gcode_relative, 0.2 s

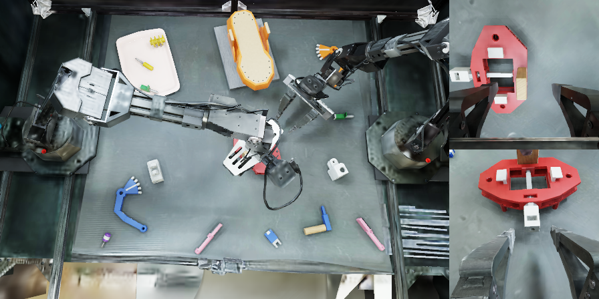R 49 -139 50, -61 61 -50, 71 71 -1, 42. L -52 -41 87, 0 -2 -100, -70 71 -1, 69. Camera -284 22 937, 28 0 -96, 2 -100 1

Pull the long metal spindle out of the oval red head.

T1 G91 G1 X0.0 Y0.0 Z0.0 A0.0 B0.0 C0.0 S41.9
T2 G91 G1 X0.3 Y-0.6 Z0.3 A-0.1 B-0.1 C0.1 S69.4
